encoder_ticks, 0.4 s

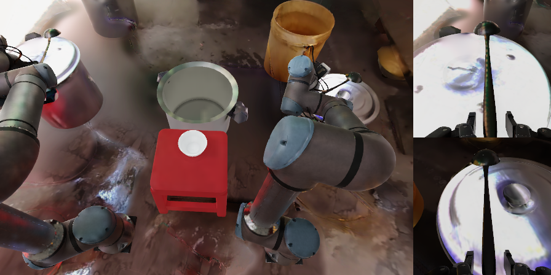R joints 75 -79 112 -151 -116 -143, 595 -476 211, 29 -53 -80, -85 -52 4, 42. L joints 117 -85 102 -145 -102 193, 544 694 337, 63 8 -77, 17 -99 3, 42. Camera -109 -29 996, 50 2 -86, 6 -100 1
2901,1153,3317,333,726,419,42,3378,1077,3208,400,882,4245,42

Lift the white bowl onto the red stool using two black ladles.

2901,1138,3301,364,726,419,82,3378,1070,3186,428,882,4245,82
